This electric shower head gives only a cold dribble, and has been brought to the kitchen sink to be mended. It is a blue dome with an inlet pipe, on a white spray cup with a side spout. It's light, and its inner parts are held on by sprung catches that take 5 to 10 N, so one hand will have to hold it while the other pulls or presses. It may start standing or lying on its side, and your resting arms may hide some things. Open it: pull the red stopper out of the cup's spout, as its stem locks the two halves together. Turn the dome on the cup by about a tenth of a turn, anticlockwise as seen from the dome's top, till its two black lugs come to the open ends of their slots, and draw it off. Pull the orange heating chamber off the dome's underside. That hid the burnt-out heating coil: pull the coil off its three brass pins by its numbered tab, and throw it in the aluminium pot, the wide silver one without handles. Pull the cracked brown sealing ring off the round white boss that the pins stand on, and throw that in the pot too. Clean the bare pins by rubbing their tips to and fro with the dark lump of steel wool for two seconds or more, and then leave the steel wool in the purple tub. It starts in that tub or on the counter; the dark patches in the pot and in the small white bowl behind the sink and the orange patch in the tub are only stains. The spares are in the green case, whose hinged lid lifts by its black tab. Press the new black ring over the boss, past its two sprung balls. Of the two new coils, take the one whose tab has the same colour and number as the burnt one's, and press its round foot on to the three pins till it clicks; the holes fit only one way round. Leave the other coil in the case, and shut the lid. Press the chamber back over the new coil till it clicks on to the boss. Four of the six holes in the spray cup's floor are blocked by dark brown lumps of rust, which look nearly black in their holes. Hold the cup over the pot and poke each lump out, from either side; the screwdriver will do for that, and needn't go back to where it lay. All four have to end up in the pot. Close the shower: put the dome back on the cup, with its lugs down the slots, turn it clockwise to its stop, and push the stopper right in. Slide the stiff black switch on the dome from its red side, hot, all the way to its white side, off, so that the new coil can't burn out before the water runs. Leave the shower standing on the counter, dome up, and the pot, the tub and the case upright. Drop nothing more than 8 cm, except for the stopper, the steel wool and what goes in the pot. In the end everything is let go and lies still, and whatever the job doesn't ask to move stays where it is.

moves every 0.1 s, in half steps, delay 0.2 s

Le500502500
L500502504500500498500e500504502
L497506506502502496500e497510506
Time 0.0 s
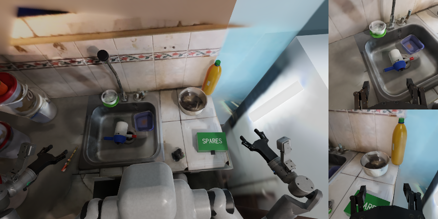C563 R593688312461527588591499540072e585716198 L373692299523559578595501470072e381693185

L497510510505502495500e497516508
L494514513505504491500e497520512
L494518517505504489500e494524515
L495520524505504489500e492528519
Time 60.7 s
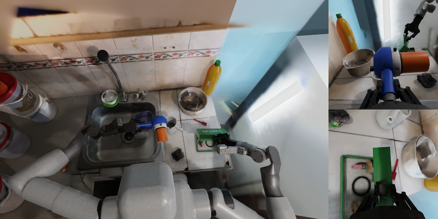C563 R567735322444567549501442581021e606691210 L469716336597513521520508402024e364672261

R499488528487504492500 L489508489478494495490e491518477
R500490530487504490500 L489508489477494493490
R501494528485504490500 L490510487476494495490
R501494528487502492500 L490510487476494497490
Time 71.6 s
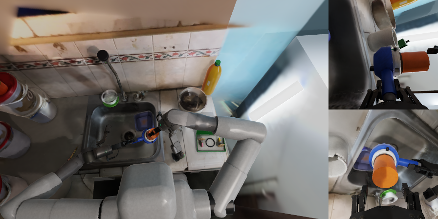C563 R483716325466593514423481439068e582660301 L454740322588526539534407487024e359680239

R490528503
R488530501
R490530501
R490530503e493502505
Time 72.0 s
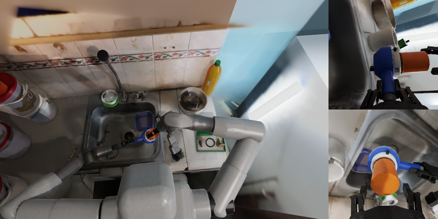C563 R481721326467593514423482439070e580659302 L454740322588526539534407487024e359680239

R490530503e491502505
R494522503
R496510500500500502460
R498504498500500502460
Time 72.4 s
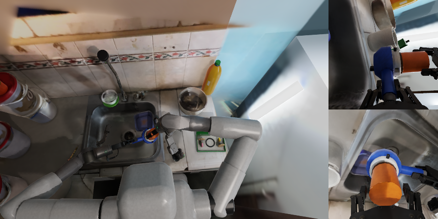C563 R479726326467593514423482439070e578660303 L454740322588526539534407487024e359680239

R500502498498500500460
R500500500498500500460
R500500500500500500460
R500500500500500500460
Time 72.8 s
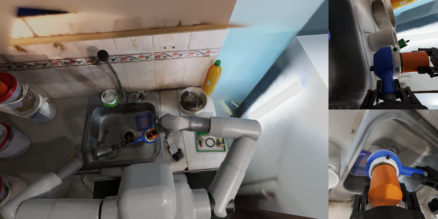C563 R478727326466593514423481439057e578661304 L454740322588526539534407487024e359680239

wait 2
R504492498
R506482497
R508474497
R508472497 L498504502
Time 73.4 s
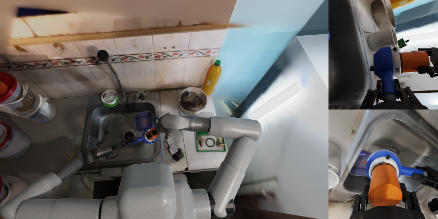C563 R479726326466593513423481439057e578660303 L454740322588526539533407487024e359680239

R510470497 L496506503
R510470499 L502496498
R510470499 L504496497
R508468499e510470483 L502498498
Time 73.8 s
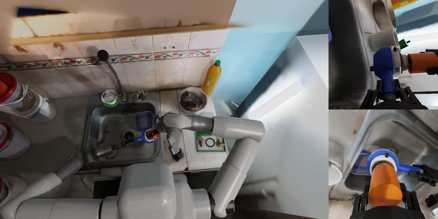C563 R481721325467593513423481439057e580658302 L454740323588527540534407487024e359680239

R510468499e508468483
R512468499
R510474499
R506474501
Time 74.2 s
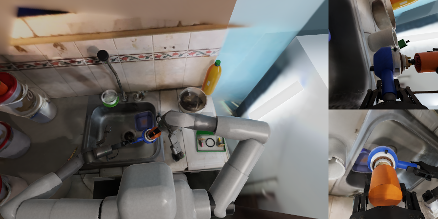C563 R483716324466593513423481439057e582653299 L454740322588526540534407487024e359680239

R504470500
R502466502
R502466502
R502468502e500468482
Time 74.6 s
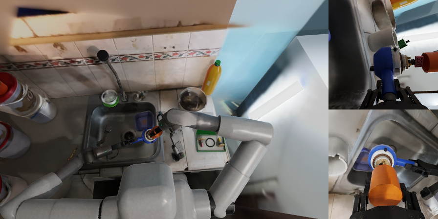C563 R484711324467593513423481438057e582650297 L454740322588526539534407487024e359680239

R502468502e500466480
R503472504
R502484504
R502494502
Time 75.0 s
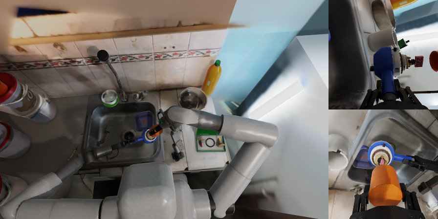C563 R484705324466593513423481439057e583645295 L454740322588526539534407487024e359680239

hold
hold
R525516507500502496490e513510495
R586560520502508484490e542534483
R654608523503512472490e575560467
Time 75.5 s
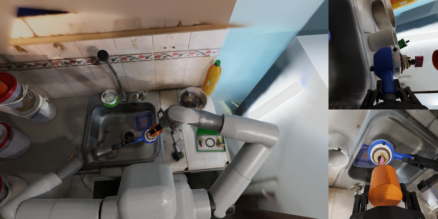C563 R485704324467593514423482439057e584646293 L454740322588526539534407487024e359680239

R685632504500510468490e587574450
R667622482496508469490e577568445
R610582475494506479490e547546459
R544536483495502493490e521520480
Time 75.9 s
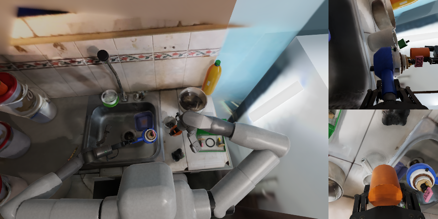C563 R516724328487597518418499443057e596655287 L454740322588526539534407487024e359680239

R511508495
R500502500
R500500500
hold
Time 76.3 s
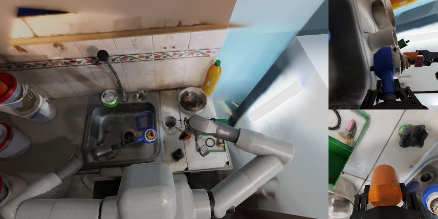C563 R525731325493598516417503445057e601660283 L454740322588526539534407487024e359680239

R511546509490506497490e492510515
R536634516471516490490e477534544
R548662506465516486490e470542549
R531598492479508489490e483526528
R507528493494502497490
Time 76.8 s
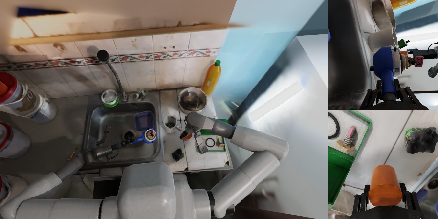C563 R530746328497600506413500450057e599663287 L454740322588526539534407487024e359680239

hold
hold
hold
R498510500
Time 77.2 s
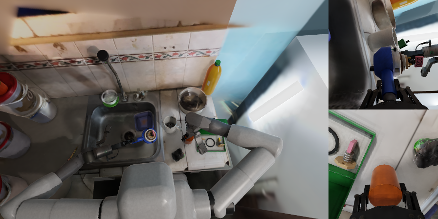C563 R532754327500600500412500452057e597666290 L454740322588526539534407487024e359680239

R498522502
R498520500
R498514500
R500514500e493492505
R500510500500500500516e493490505
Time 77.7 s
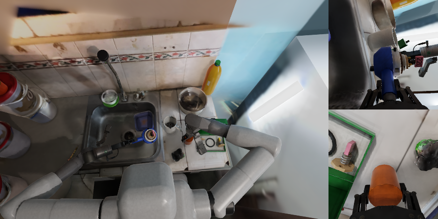C563 R532757327500600500412500452057e597667290 L454740322588526539534407487024e359680239

R502502502500500498516
R502500502500500498513
hold
hold
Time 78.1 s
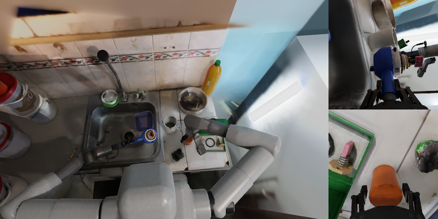C563 R532759327500600500412500452069e596666291 L454740322588526539534407487024e359680239

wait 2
R500488500
R500476500
R500468502
R500468500
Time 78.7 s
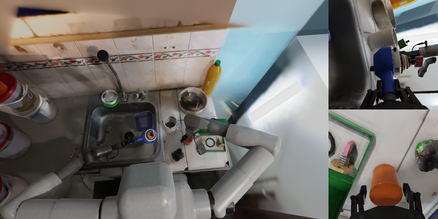C563 R532758327500600500412500452070e596666291 L454740322588526539534407487024e359680239

R502470500
R502470500
R502474502e497470494
R500486502e497476496
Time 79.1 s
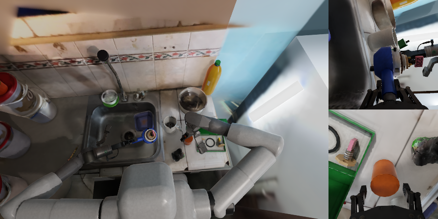C563 R532751327500600500412500452070e596662290 L454740322588526539534407487024e359680239

R502494502
hold
hold
R476486501501502506500e494492503
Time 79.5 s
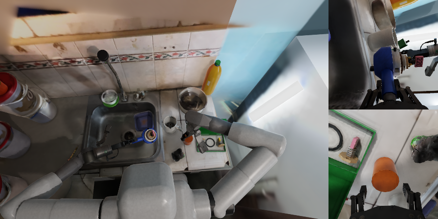C563 R532749328500600500412501452070e595658290 L454740322588526539534407487024e359680239

R414446508506506519500e476466511
R347398512512510532500e453434519
R310364505518510538500e436410514
R312358489518508536500e431402502
R345378479515508530500e436412492
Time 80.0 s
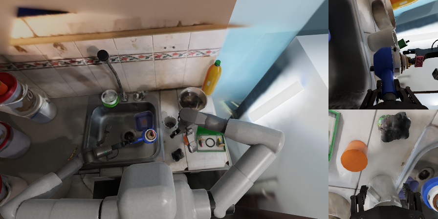C563 R510735328483599505410487458070e589651291 L454740322588526539534407487024e359680239

R403422482510504519500e457442489
R464468494505500507500e483476494
R494494499
R498500500
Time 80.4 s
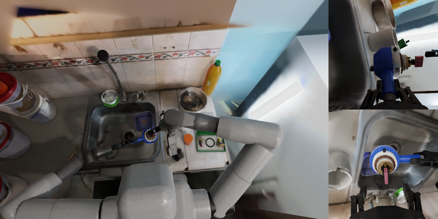C563 R483715325466593513412473461070e579636291 L454740322588526539534407487024e359680239

R498500498
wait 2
R496510500500500500460
R492522501500500500460
R494520499498500500467
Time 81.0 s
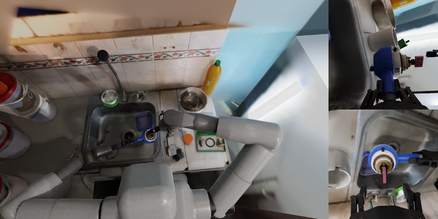C563 R483715325466593514412473461065e578636291 L454740322588526539534407487024e359680239

R494522499498500500486
R492524503500500500495
R490530501
R490530501
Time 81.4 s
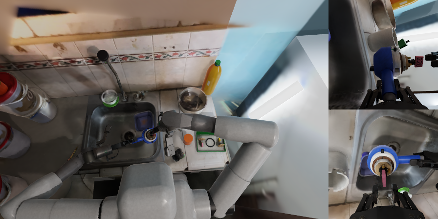C563 R481719325466593514412473461027e577637293 L454740322588526539534407487024e359680239

R492528501
R494526501
R494522503
R496516502
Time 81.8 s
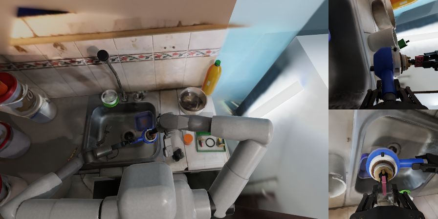C563 R479724326466593514412473461026e575638295 L454740322588526539534407487024e359680239

R498508500498500500473
R500502500500500500473
R500502500500500500485
R500502500500500500494
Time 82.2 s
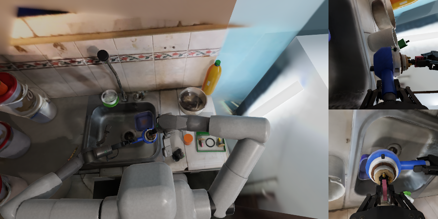C563 R479726326466593514412473461011e574639296 L454740322588526539534407487024e359680239

R500502500500500500494
R500500500500500500494
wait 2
R504490498
R508478497
R511470495
R510468497 L498504502
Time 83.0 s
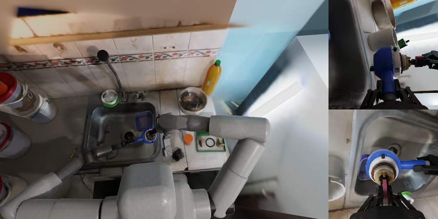C563 R479725326466593514412473461007e574639296 L454740322588526539533407487024e359680239

R510466497 L496508503
R508470497
R504480500 L502496498
R502492502
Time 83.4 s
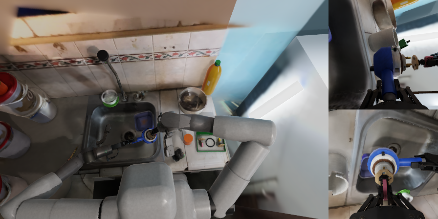C563 R481720325466593513412474461007e576637293 L454740322588527540534407487024e359680239

hold
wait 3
R510496533499514508494e512508497
R544496620497550524494e543534493
R620510722495592538494e576566485
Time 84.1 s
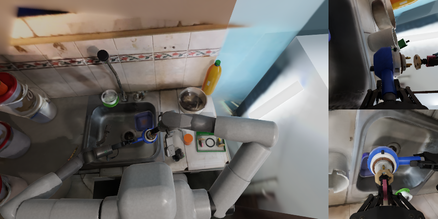C563 R482718326465593514411473463007e579638292 L454740322588526539534407487024e359680239

R725546773495620540494e594586471
R671546666495576522494e559556479
R712572626496574514494e554554470
R763586620500584514494e557558461
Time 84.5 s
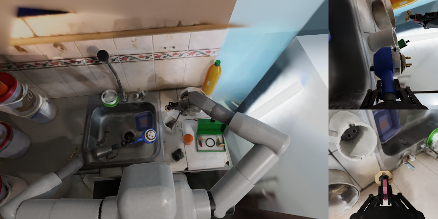C563 R509721367460584537414452517007e591649288 L454740322588526539534407487024e359680239

R708574577497562506494e542542469
R610546521496530502494e518522484
R543516509500512502494e507510493
R528510505500508500494
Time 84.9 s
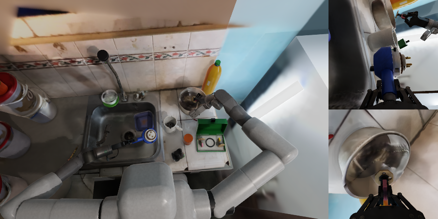C563 R548734385474582551433446552007e600657283 L454740322588526539534407487024e359680239

R500502500
hold
hold
hold
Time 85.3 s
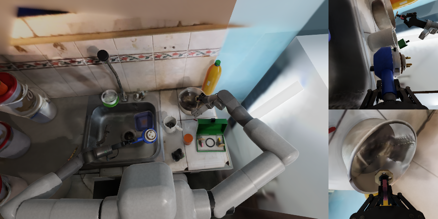C563 R553736386476582552436446555007e601658282 L454740322588526539534407487024e359680239

hold
R498500500500500500540
R498500500500500500540
R500500500500500500540
R500500500500500500538
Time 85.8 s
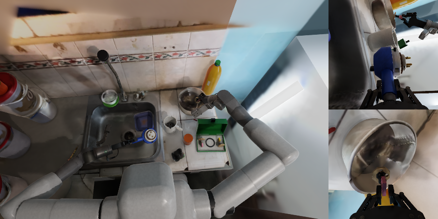C563 R553736386476582552436446555024e601658282 L454740322588526539534407487024e359680239

R500500500500500500525
R500500500500500500513
hold
hold
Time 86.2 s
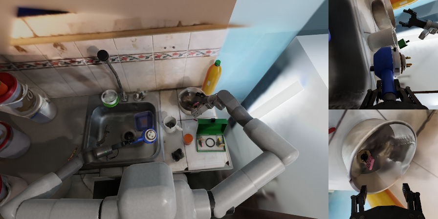C563 R553736386476582552436446555070e601658282 L454740322588526539534407487024e359680239

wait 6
R453492488498488500500e491494511
R335474448493460495500e465480536
R213458375489428489500e434466563
R296470403493446493500e453476543
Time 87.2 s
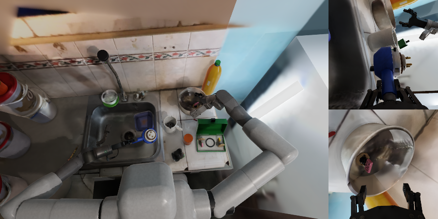C563 R545735384474583549432448552071e599657284 L454740322588526539534407487024e359680239

R302480353492438487500e440474545
R284484283491420475500e417470554
R335486329496436485500e437476541
R406496358498450486500e451484526
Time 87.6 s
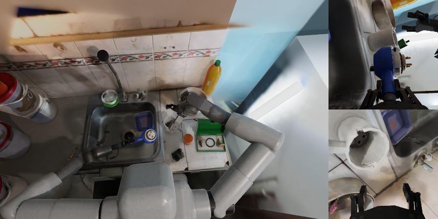C563 R500729356464589528411458519071e588652293 L454740322588526539534407487024e359680239

R438500380498460486500e457488521
R455500418499474494500e472492513
R494500485
hold
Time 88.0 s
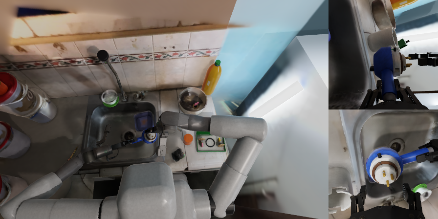C563 R478728327466593514406467487071e577648300 L454740322588526539534407487024e359680239

hold
hold
R498510504
R493522505
R490530503
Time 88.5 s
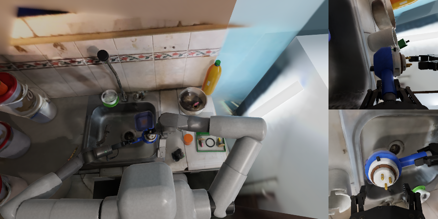C563 R478728327466593514406468487071e576648300 L454740322588526539534407487024e359680239

R490530503
R490530503
R490530503
R492526501
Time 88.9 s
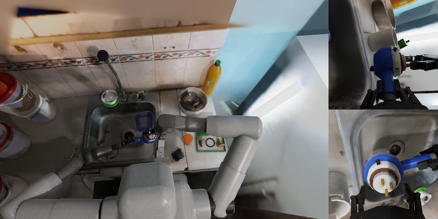C563 R476733328466593514406468487071e574650302 L454740322588526539534407487024e359680239

R496514502498500500460
R500504502498500500460
R500500500500500500460
R500502500500500500460
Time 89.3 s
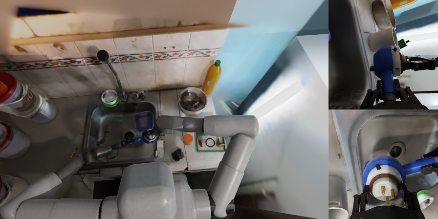C563 R475737328466593514406468487059e572651304 L454740322588526539534407487024e359680239

R500502500500500500460
R500500500500500500460
hold
hold
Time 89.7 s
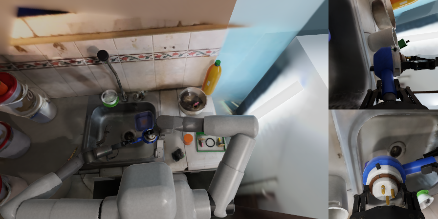C563 R475737328466593514406468487059e572651304 L454740322588526539534407487024e359680239

R502492498
R506482497
R508474497
R508472499
R508470499 L498504502
R506468499 L498506502
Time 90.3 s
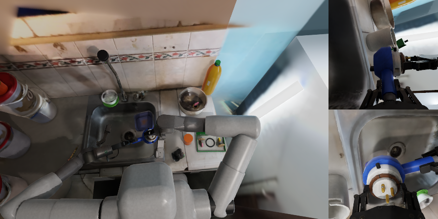C563 R476734327466593513406468487059e573650303 L455739322588525539533406487024e359680239

R506468501
R506466501
R506466501
R506466501
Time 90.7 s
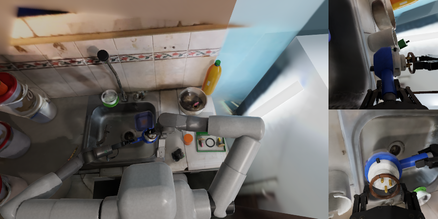C563 R477729327466593513406468487059e575648301 L454740322588526540534407487024e359680239

R506472499
R502484500
R500492500
hold
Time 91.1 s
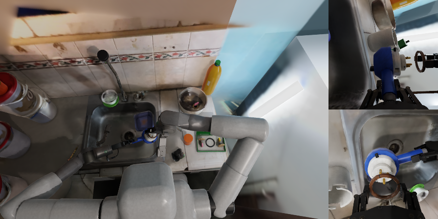C563 R478724326466593513406468487059e577646299 L454740322588526540534407487024e359680239

hold
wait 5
R503500523502504500490e502504500
R518504581507516505490e510516503
R546512655515534508490e520534504
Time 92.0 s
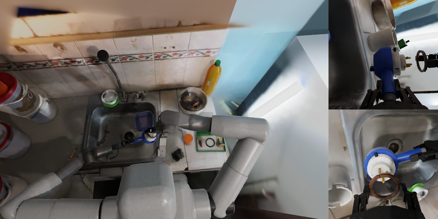C563 R479723327466593514406468487059e577647299 L454740322588526539534407487024e359680239

R592526708519550506490e528548505
R645542731522558503490e532556502
R698560727523560497490e534558498
R732572695520558488490e533558496
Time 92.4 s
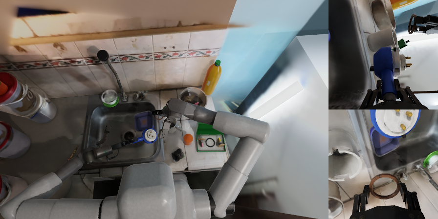C563 R491725360468588535407464506059e581653299 L454740322588526539534407487024e359680239

R738572648516552484490e527552493
R704560597512540483490e521540492
R633542550508524487490e513524495
R554520517503510494490e504510498
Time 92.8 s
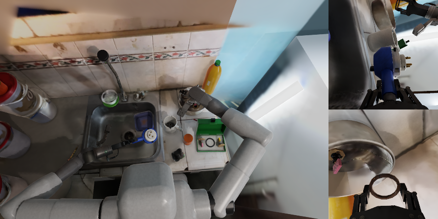C563 R536736397493583555412469535059e587663298 L454740322588526539534407487024e359680239

R510508503
hold
hold
hold
